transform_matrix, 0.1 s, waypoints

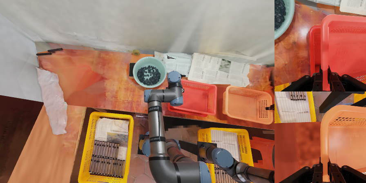R 373 -585 243, 1 29 -96, 7 95 29, 12. L 420 97 222, -2 -28 -96, -7 -96 28, 13. Camera 120 356 1231, 27 3 -96, 12 -99 0
right matrix: -0.997 0.071 0.012 0.373 0.071 0.953 0.294 -0.585 0.010 0.294 -0.956 0.243; gripper: 0.012
left matrix: 0.997 -0.070 -0.019 0.420 -0.072 -0.958 -0.279 0.097 0.001 0.279 -0.960 0.222; gripper: 0.013

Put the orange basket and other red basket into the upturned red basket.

right matrix: -0.998 0.069 0.005 0.373 0.067 0.957 0.283 -0.585 0.015 0.283 -0.959 0.243; gripper: 0.000
left matrix: 0.997 -0.073 -0.022 0.421 -0.076 -0.957 -0.279 0.098 -0.001 0.280 -0.960 0.209; gripper: 0.000
